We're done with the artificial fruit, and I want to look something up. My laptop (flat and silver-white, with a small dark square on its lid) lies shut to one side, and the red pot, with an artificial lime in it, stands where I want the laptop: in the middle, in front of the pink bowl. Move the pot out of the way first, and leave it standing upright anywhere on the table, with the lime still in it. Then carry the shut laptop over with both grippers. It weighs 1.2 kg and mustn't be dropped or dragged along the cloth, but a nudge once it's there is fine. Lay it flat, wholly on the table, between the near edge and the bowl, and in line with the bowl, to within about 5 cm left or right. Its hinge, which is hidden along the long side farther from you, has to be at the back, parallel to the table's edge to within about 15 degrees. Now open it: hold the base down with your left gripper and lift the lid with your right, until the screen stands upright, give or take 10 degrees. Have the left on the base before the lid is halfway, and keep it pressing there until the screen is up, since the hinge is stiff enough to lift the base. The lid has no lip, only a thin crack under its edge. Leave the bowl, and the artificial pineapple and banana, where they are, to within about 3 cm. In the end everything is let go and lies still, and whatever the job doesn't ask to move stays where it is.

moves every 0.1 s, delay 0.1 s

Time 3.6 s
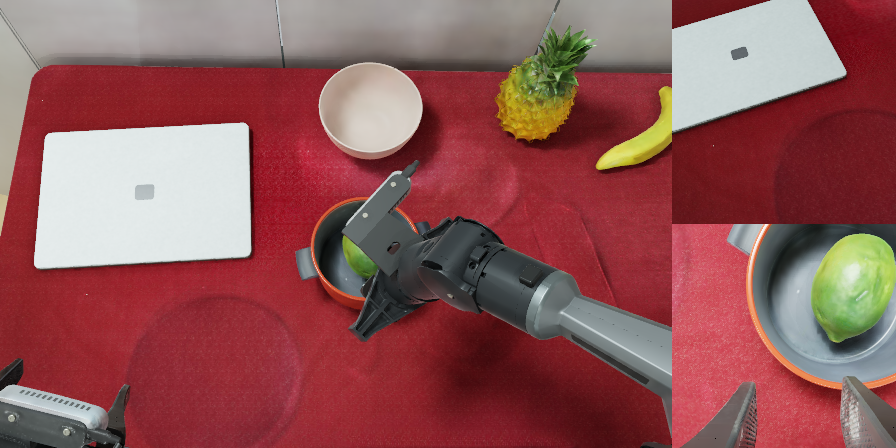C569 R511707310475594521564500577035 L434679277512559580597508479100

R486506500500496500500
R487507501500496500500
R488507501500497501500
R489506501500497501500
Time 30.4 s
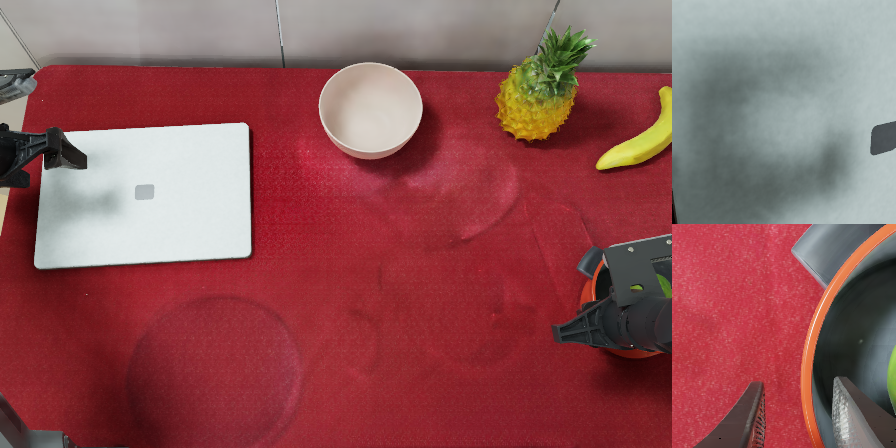C569 R580726306491594532598502521028 L400726356543588518589455505100

R493462502500501503505
R482464514500501506517
R471466523500501508515
R465473528500501509516
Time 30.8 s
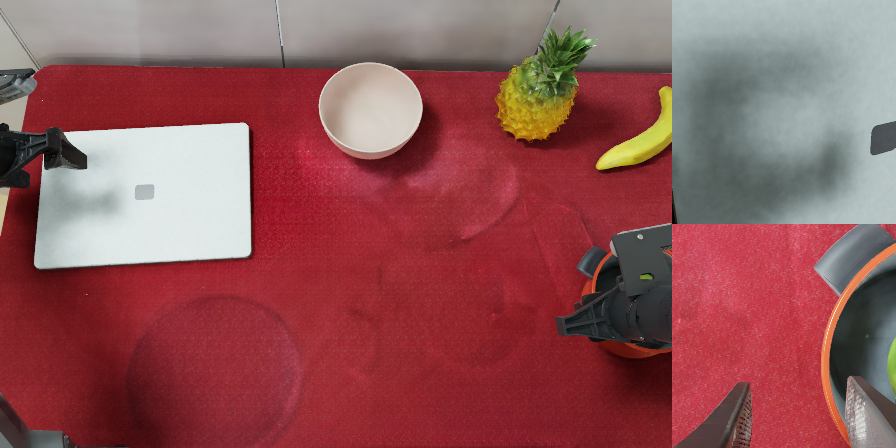C569 R576715307487594531598506521043 L400726356543588518589455505100

R465480528499501509509
R465486527498501509505
R476491520498501507500
R474492520498502508507
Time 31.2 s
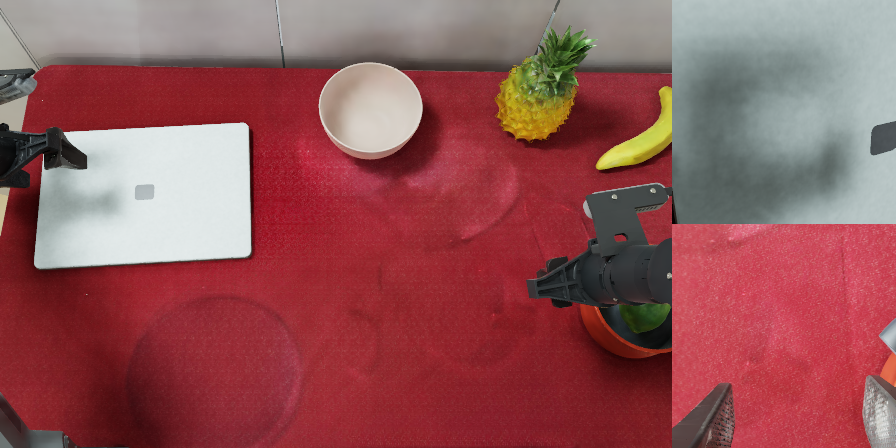C569 R566709314480593530597513522055 L400726356543588518589455505100

R469493522497501508507
R462492525497501509500
R471493520498502507500
R470494520498502507506
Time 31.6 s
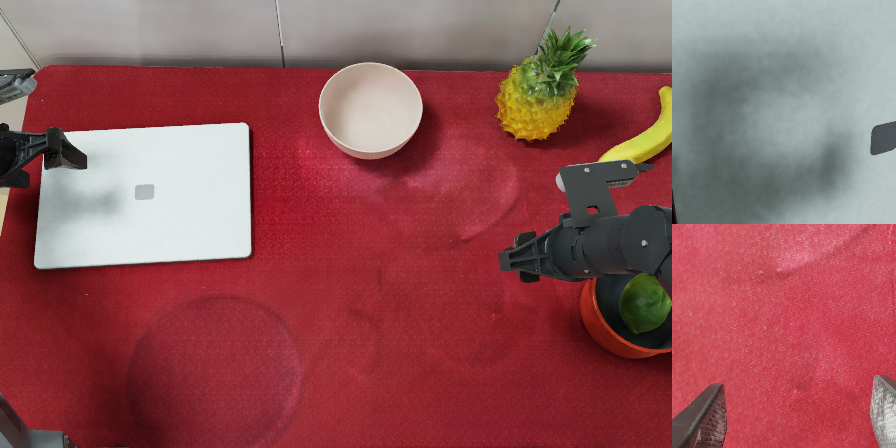C569 R557706320473592528595521522062 L400726356543588518589455505100

R466494521497501508506
R461493523496501509500
R470494518497501507500
R469496517497501507506
